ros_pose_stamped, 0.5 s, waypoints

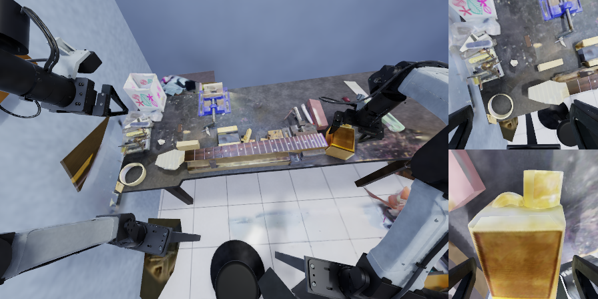R 450 -361 67, 2 5 -100, -25 -97 -5, 98. L 268 351 313, 45 0 -89, 0 -100 0, 98. Camera 46 -13 564, 49 16 -86, 18 -98 -8
right_pose: {position: {x: 0.4501, y: -0.3613, z: 0.0669}, orientation: {x: -0.992, y: 0.125, z: -0.009, w: 0.026}}
right_gripper: {position: 0.0982}
left_pose: {position: {x: 0.2684, y: 0.3513, z: 0.3129}, orientation: {x: 0.973, y: 0.002, z: 0.231, w: 0.001}}
left_gripper: {position: 0.0982}

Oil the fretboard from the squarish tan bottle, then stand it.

right_pose: {position: {x: 0.4458, y: -0.3600, z: 0.0469}, orientation: {x: -0.992, y: 0.121, z: -0.003, w: 0.026}}
